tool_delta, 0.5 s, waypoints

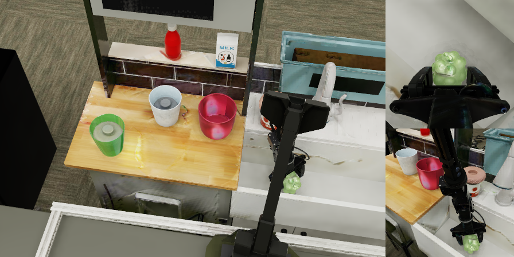R 238 1038 584, 23 97 -1, -85 20 -49, 48. Camera 1091, 0 82 58, 100 0 0

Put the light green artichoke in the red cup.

R468530293503478542455
